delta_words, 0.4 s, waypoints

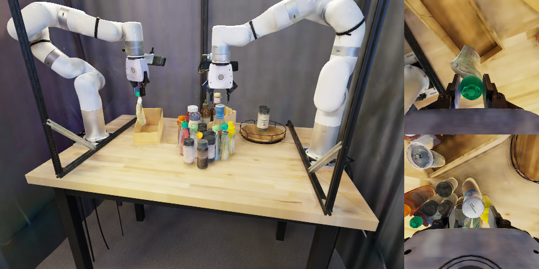R 79 271 1025, 0 100 0, 100 0 1, 56. L -294 256 1105, 0 100 1, 84 0 -54, 30. Camera 502, 0 39 92, 100 0 0

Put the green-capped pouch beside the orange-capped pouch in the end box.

R right 2 down 23 away 1 tipaway 0 open 1 L left 5 down 44 away 1 cw 5 close 30
